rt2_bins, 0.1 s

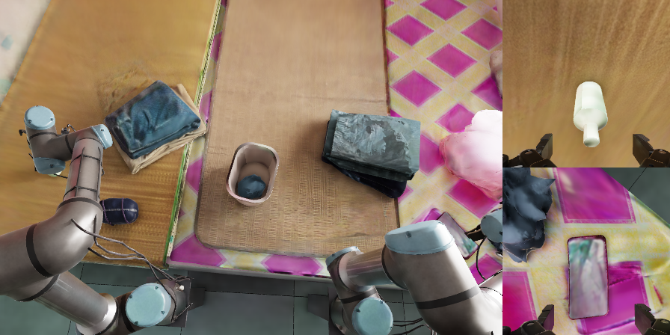R 304 -731 139, 0 0 -100, -63 78 0, 87. L 469 824 148, -9 49 -87, -99 -17 0, 87. Camera 70 29 1253, 34 2 -94, 6 -100 0

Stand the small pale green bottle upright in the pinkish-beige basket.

0 128 128 128 128 128 128 0 126 137 118 128 128 128 0
